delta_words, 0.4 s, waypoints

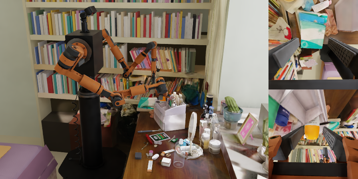R 214 760 1875, 15 69 71, -98 1 20, 53. L 167 720 2161, 2 100 0, -11 0 -99, 73. Camera 964, 0 34 94, 100 0 0

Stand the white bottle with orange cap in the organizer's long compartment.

R left 4 up 21 near 21 tipaway 0 open 2
